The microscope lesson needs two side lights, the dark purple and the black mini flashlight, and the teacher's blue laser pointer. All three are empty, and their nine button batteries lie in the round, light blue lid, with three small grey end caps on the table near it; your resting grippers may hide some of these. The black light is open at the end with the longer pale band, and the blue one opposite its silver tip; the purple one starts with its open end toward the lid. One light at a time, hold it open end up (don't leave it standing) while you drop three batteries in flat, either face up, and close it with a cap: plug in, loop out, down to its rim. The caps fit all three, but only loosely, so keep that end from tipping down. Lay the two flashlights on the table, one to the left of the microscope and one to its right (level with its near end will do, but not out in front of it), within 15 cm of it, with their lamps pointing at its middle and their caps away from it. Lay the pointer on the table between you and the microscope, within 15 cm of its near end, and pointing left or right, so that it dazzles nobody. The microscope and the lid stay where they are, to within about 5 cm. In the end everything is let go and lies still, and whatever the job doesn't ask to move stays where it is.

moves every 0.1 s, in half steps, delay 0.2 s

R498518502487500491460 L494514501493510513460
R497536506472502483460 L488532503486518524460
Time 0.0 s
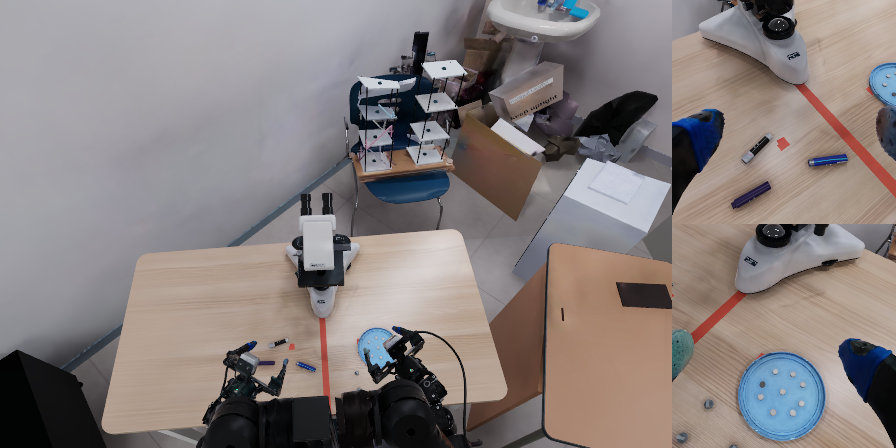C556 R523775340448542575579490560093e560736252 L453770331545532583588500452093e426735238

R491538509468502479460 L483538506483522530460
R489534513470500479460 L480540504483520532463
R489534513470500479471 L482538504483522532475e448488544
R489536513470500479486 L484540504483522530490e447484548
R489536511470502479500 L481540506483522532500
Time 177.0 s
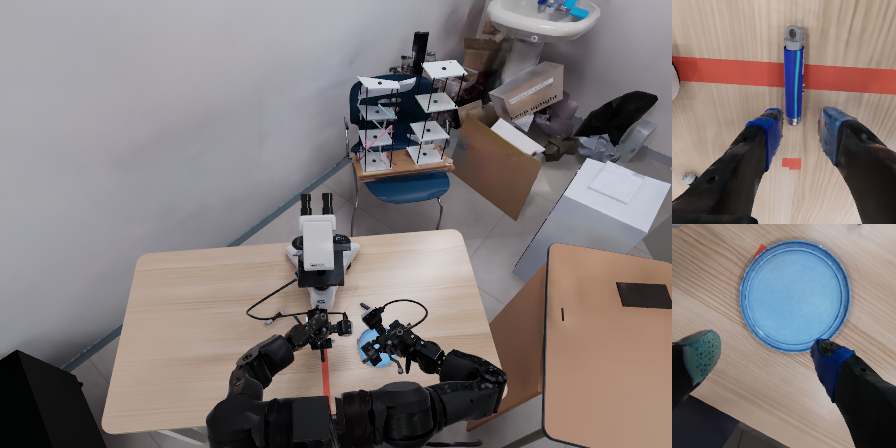C556 R524793342480594527579500561059e576725297 L483814352499600507513507401016e448746311

L547516505501474470500
L553514502501476470500
L547512503499480472500
L534512500500484480500
L518516498499490488500
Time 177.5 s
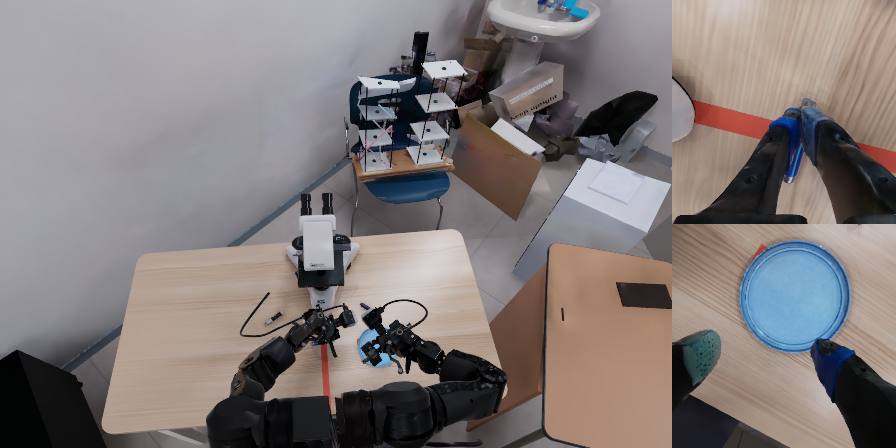C556 R524793342480594527579500561059e576725297 L493817356523597512535504407000e449747310

L509520493499498494500e507496505
L503520494e507494507
L500520498500500500500
L500512502
L500504498
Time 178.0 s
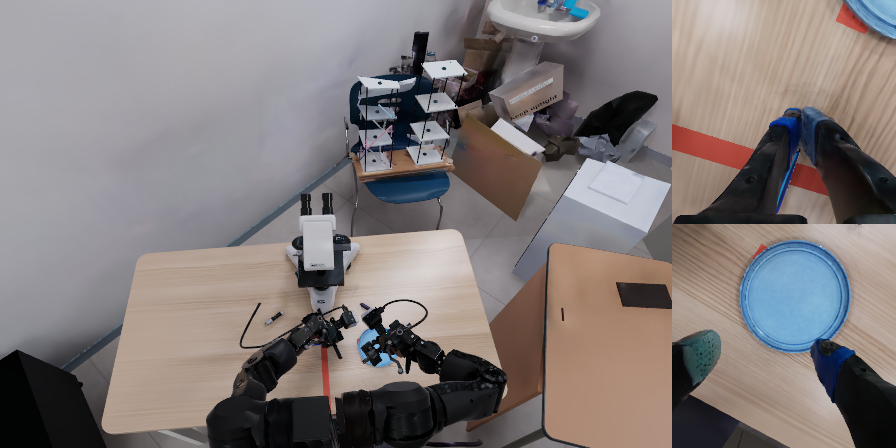C556 R524793342480594527579500561059e576725297 L496821355530594514542500409000e451747310

L494500497
L491500495
L492502497
L497504494
L503502494
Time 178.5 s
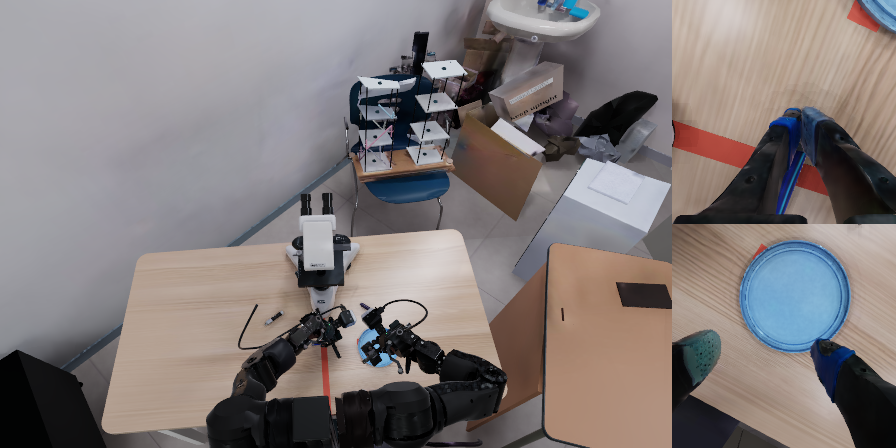C556 R524793342480594527579500561059e576725297 L495821356531594515543500410000e451747310

L503502494
L503502494
L501502494
L502502496
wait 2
L506494499
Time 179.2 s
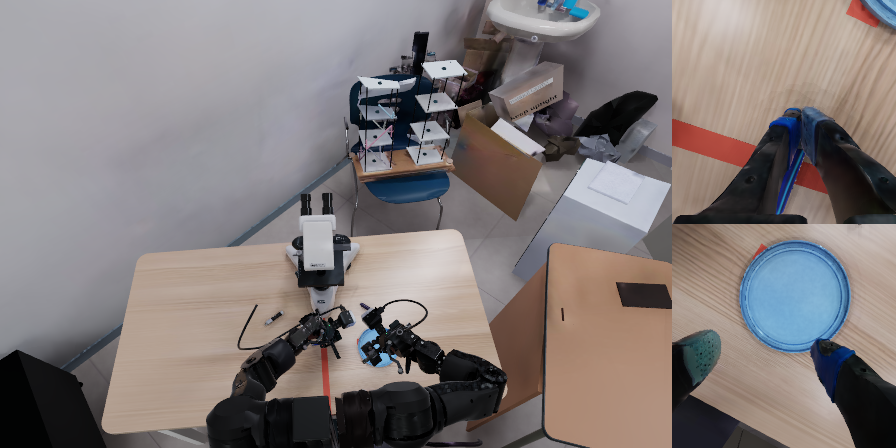C556 R524793342480594527579500561059e576725297 L495821355531594515542500409000e450747309

L512488501
L504466498500502500540
L492446497502500498540
L465446494507500489535
L446456486508502483515
L440468480508502483500
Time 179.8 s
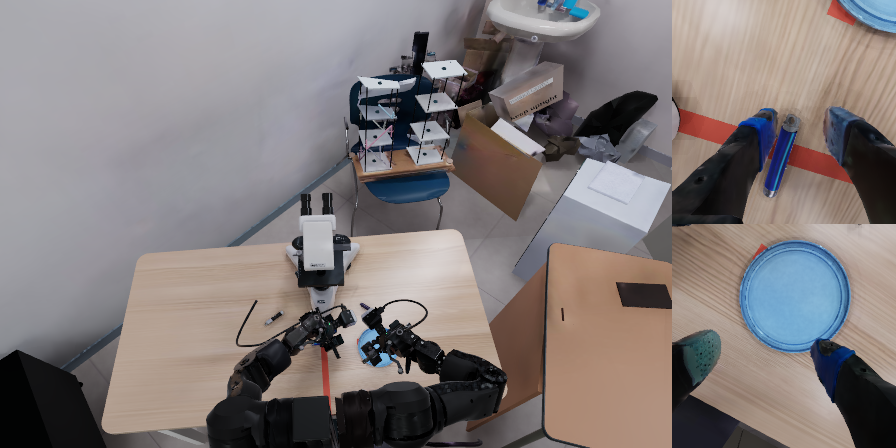C556 R524793342480594527579500561059e576725297 L494814354532594514540500409034e445747308

L446466482508502481500
L456464483506504481500
L454470487507502487500
L465474490505500489500
L475480491503502492500
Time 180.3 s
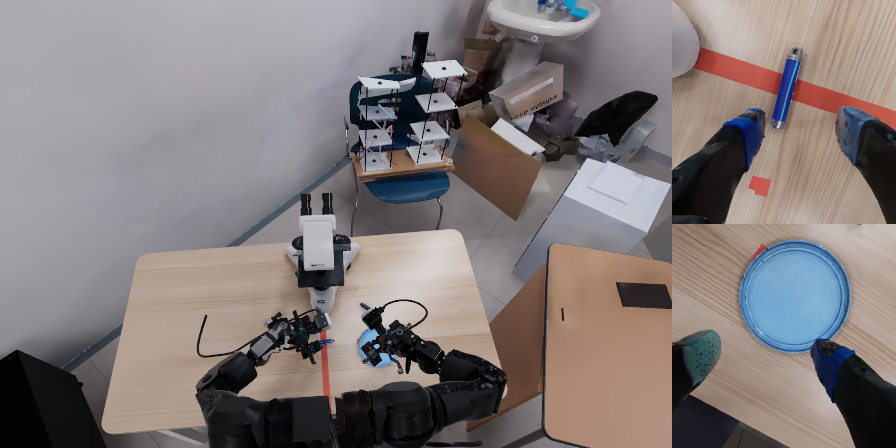C556 R524793342480594527579500561059e576725297 L480807349544588518539500408043e426746300

L479482494503502494500e469478493
L483486496503500494500e471478495
L482490498
L486488500504500496500
L488486499504500496500
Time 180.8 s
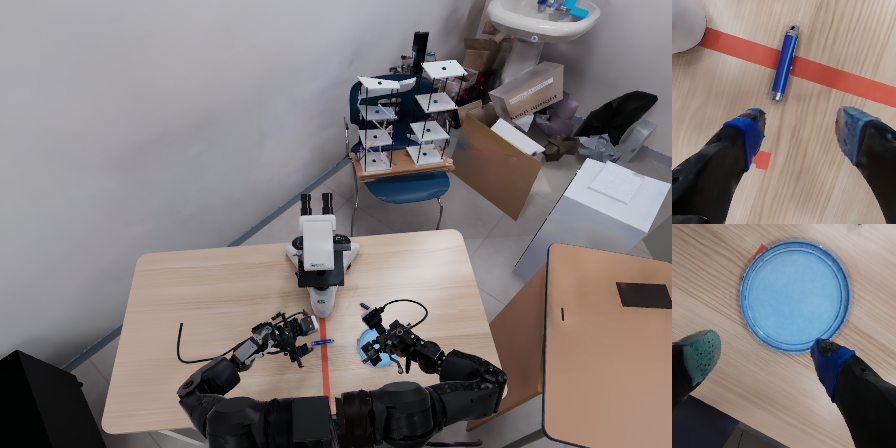C556 R524793342480594527579500561059e576725297 L474803347549585519538499407043e418742296

L486488500504500496500
L488490497
L492494499
L498496500e491488507
L502496502e493488509
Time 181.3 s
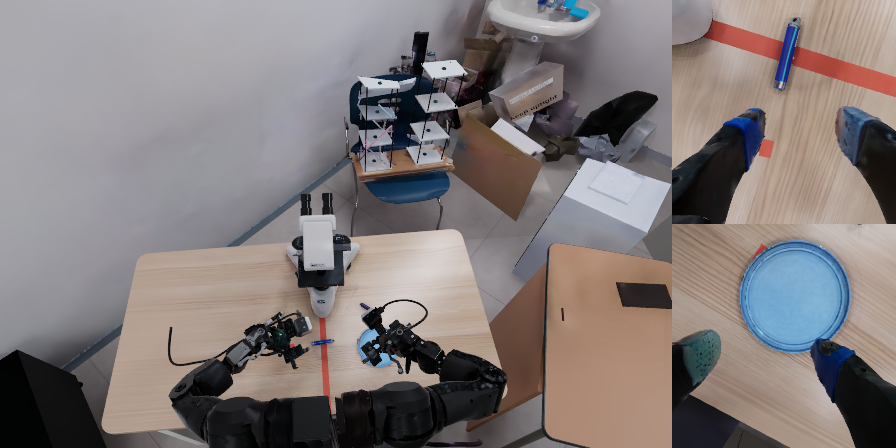C556 R524793342480594527579500561059e576725297 L471801346551583521538500407043e415740294

L496496504
L499494506
L499496506
L498498504
L498498504
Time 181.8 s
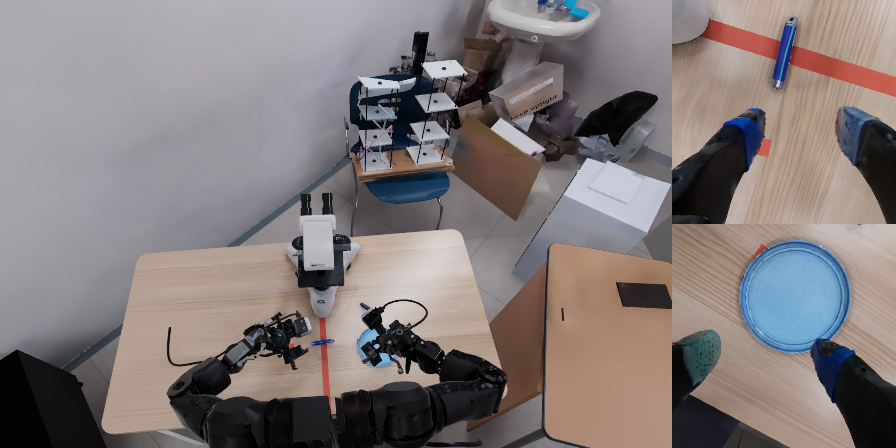C556 R524793342480594527579500561059e576725297 L471801345552583520537499407043e414739295

L498500504
L498500502
hold
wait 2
R483518510503484506460
R464538520505470510460
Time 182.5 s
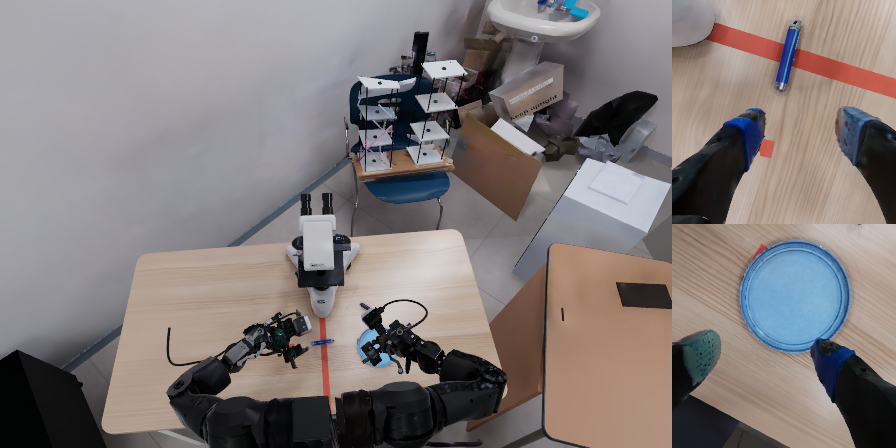C556 R524793342480594527579500561059e576725297 L472800346552583521538500407043e414739295

R459550527507466511460
R461548526507466511472
R463548528507466509486
R461548528507466509500
R461548528507466509500
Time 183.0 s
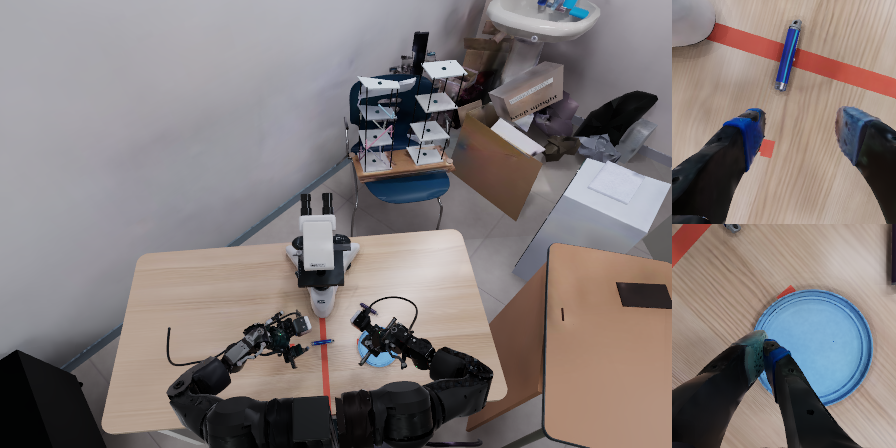C556 R514801346464590524560503580000e570731301 L471800346552583521538500407043e414739295

R463548528507466509500
R465546528507468509500
R471542525505472508500
R480532520503480506500
R486526516502488502500
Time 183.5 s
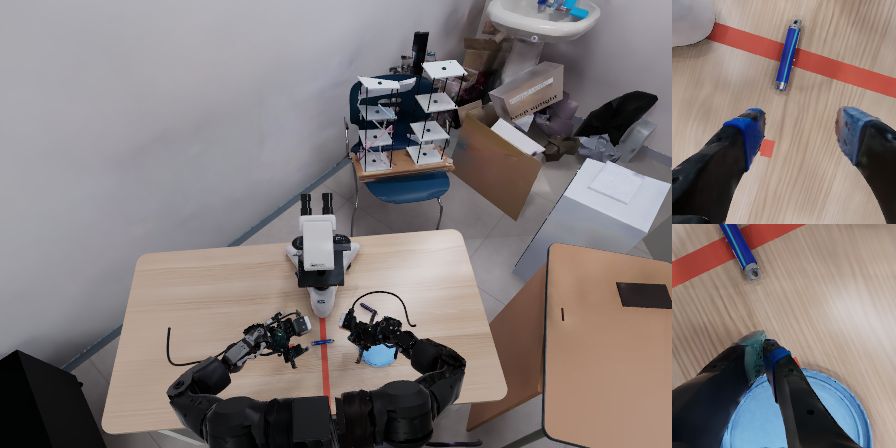C556 R503812352448584516532502595000e560739308 L471800346552583521538500407043e414739295

R487522511502492502500
R485520508502492502500
R491514507502494500500
R494512505
R494510503e485512496
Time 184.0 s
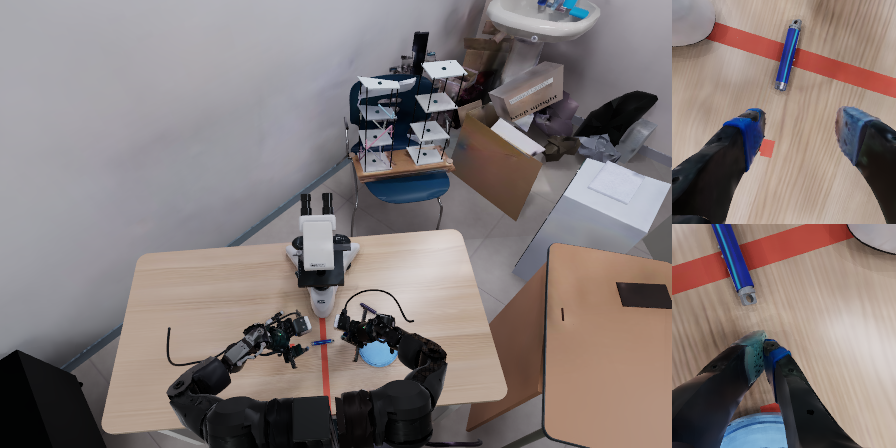C556 R499818354444582512522501598000e551742312 L471800346552583521538500407043e414739295

R492510501e485512494
R490510499
R492514497
R496508500
hold
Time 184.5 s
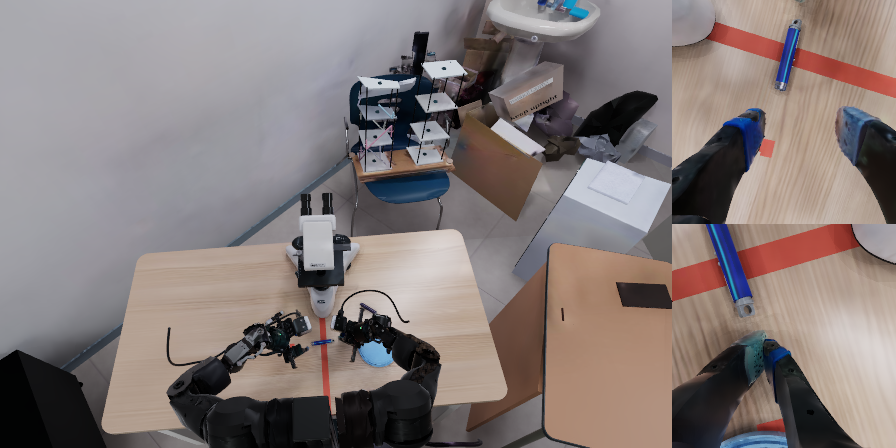C556 R497820354444582512521500598000e547744312 L471800346552583521538500407043e414739295

hold
hold
hold
hold
hold
hold
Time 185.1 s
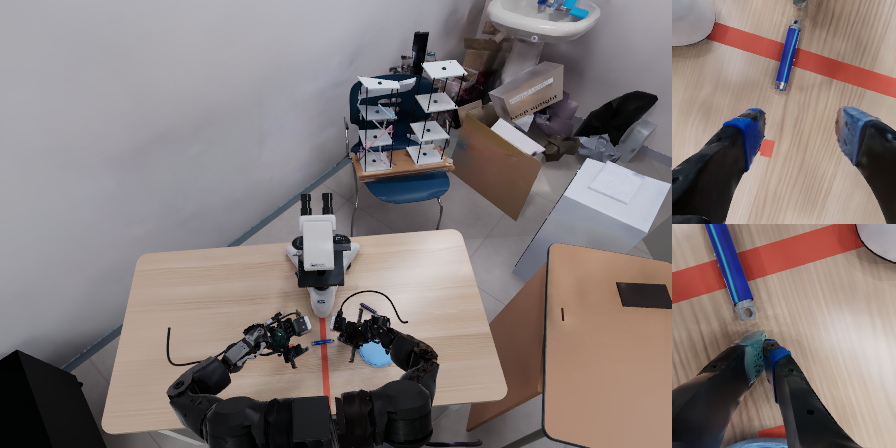C556 R496821354444582511521501598000e546744312 L471800346552583521538500407043e414739295

R496500498
R490502497
R486500498
R484500498
R488502497
R486502498
R492502497
hold
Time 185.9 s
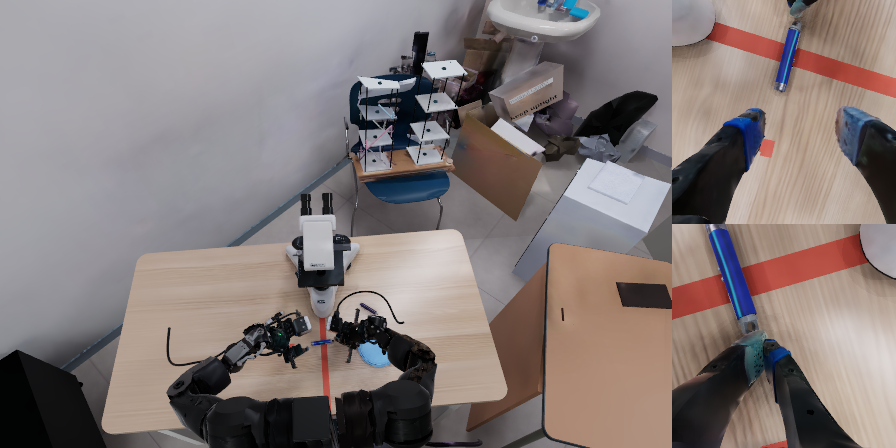C556 R493821354444582511520500598000e545744313 L471800346552583521538500407043e414739295

hold
hold
L499528506503504492460
L495556513506506483460
L489572511502504486469
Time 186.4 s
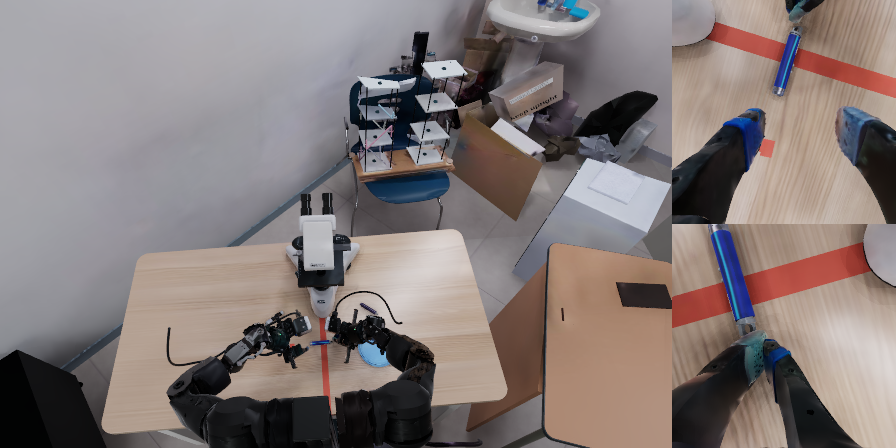C556 R492821354444582511520500598000e544745313 L471801347554582522537501407037e414739295

L496552498499502490489
L500540500499502492500
L504536502501504492500
L504538500499504494500
L502530502499502494500
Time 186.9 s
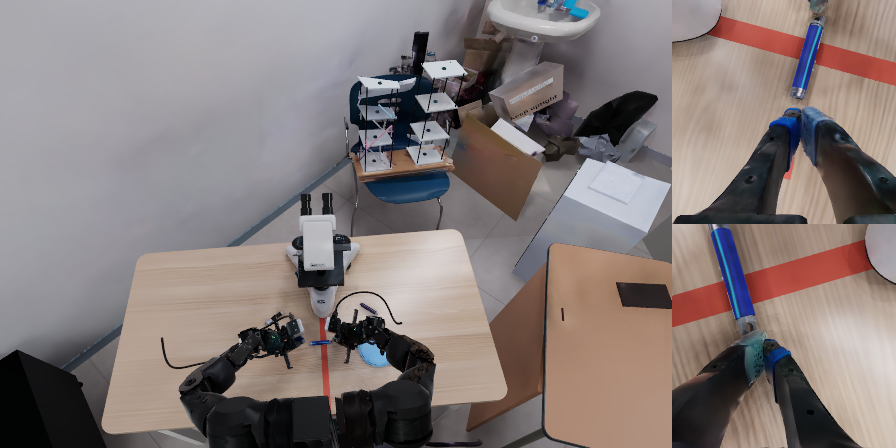C556 R492821354444582511521500598000e544745313 L469812350563574524535501406000e419742297

L502522504502502496500
L502516502
L506514499
L508514499
L508516499
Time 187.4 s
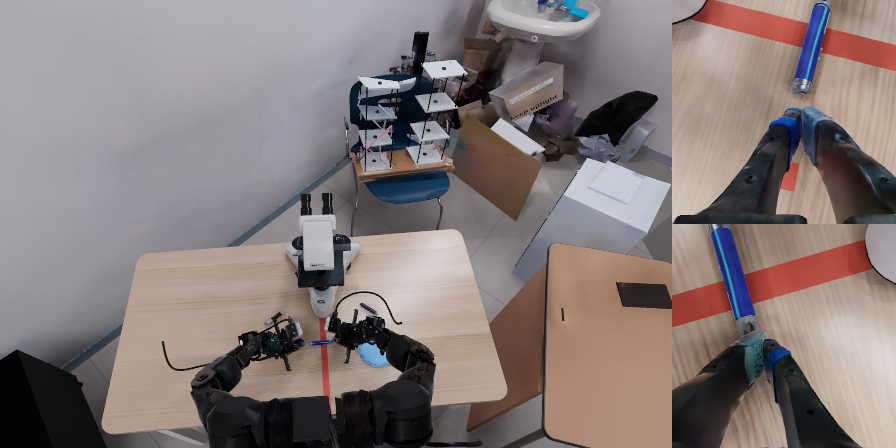C556 R492821354444582511521500598000e544745313 L469818350565572523534500406000e424745300

L508516501
L506510501
L506504501
L506502501
L506500499
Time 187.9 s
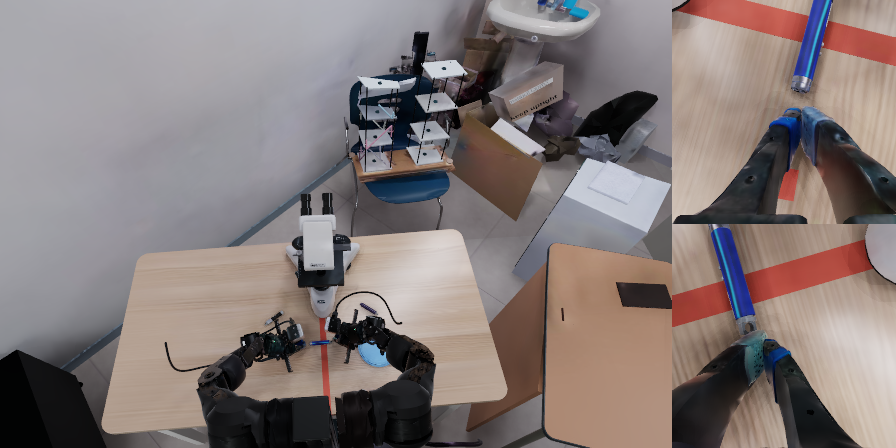C556 R492821354444582511521500598000e544745313 L470821350566572523534500406000e427746301

L508500499
L506500499
L506500499
L506500499
hold
hold
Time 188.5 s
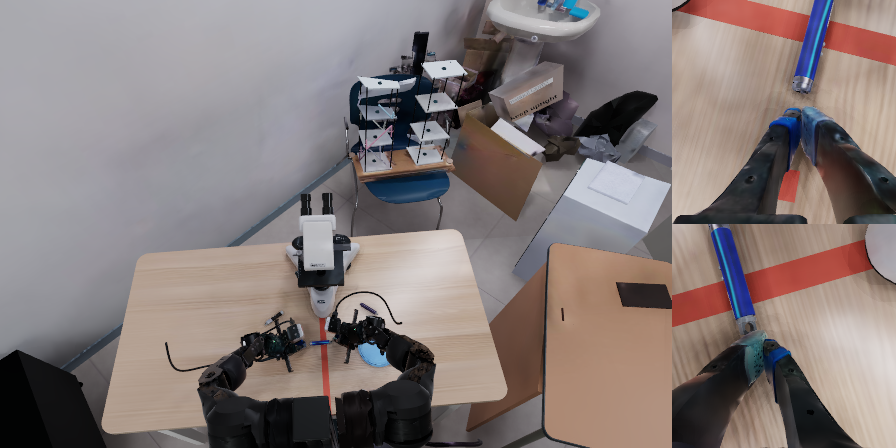C556 R492821354444582511521500598000e544745313 L470821350566572523533500406000e427746301

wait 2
L504500502
L508500503
L510500503
L506500503
L504500504
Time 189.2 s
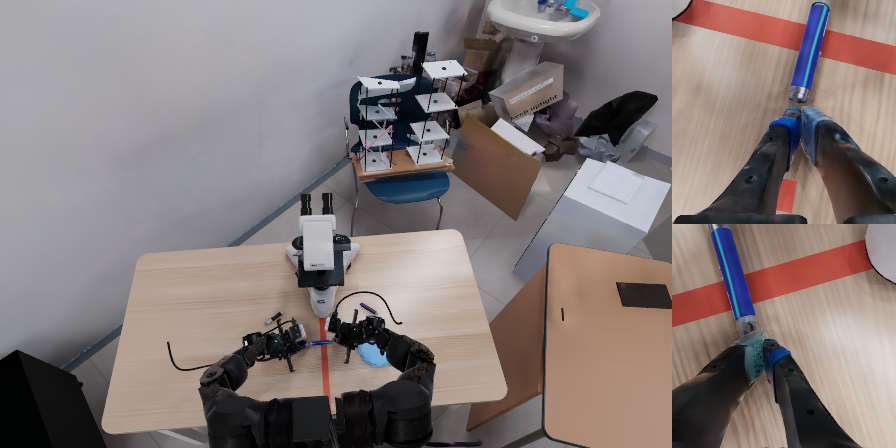C556 R492821354444582511521500598000e544745313 L472821350566571523533500406000e428746301

L504498504
L502498504
L502498504
L502498504
L502498504
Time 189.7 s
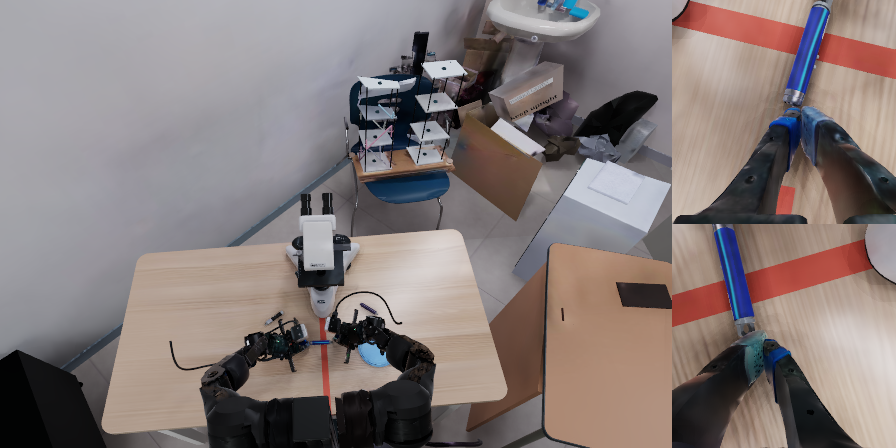C556 R492821354444582511521500598000e544745313 L472822350566572523533500405000e428746301

L500498504
hold
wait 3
R506496499 L494492501498494500500
R514492500 L488484499496486502500
R528474501500500500540 L494470501497474506540
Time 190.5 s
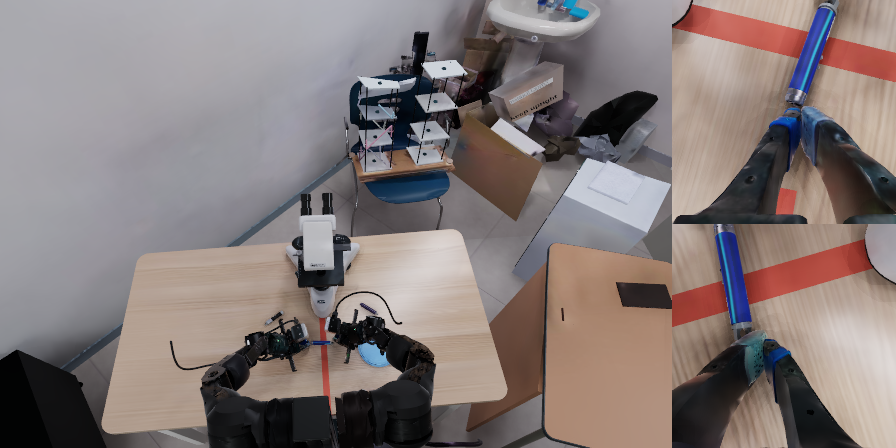C556 R492821354444582511521501598000e545744312 L473821351565572523533500406000e428746301

R543458503500500500540 L500466496495468513540
R542448497500510496540 L517470494493468509540
R537450488497520492530 L520480496490466505540
R534452478495528492517 L513492495487466507540
R540454478495532490507 L514496497485466508530
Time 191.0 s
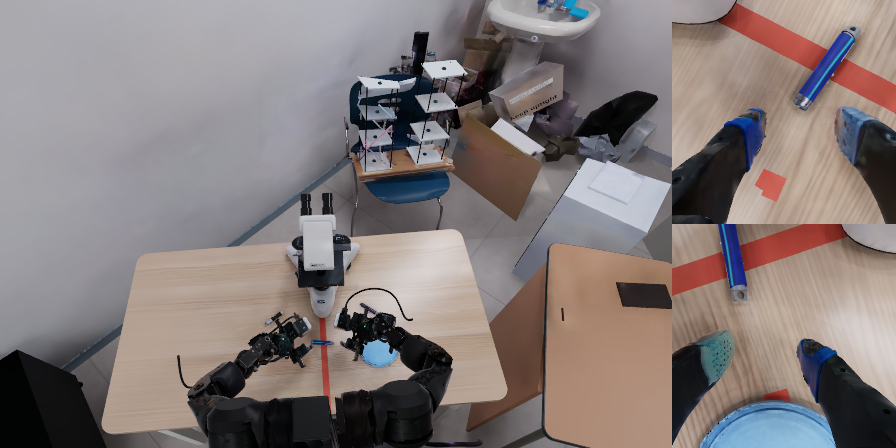C556 R501814353447584513526502596048e555741309 L473815352552578534556499417049e423747295

R546454477495534489500 L520496500487466505514
R544454475495534490500 L524496499486466503500
R542454475493534491500 L522500498485464506500
R544456475493534489500 L520500498487464505500
R540458480495532489500 L522498498488468503500
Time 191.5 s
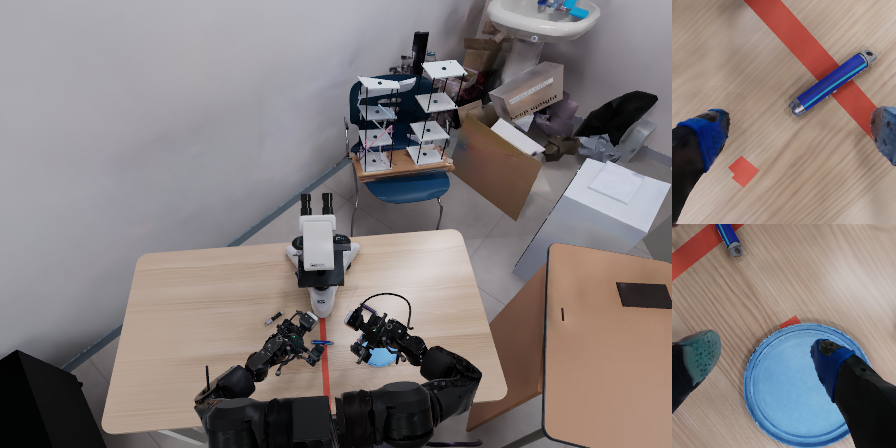C556 R511803348461589522554503584059e567736301 L475815352533586538580496440086e427750293

R536464482495528490500 L518500496488472503500
R529470485497522494500 L514500498490478503500
R523476489497518494500 L512500501490478505500
R519480490497514494500 L506502501491476507500
R515482494500512496500 L508500503492480505500
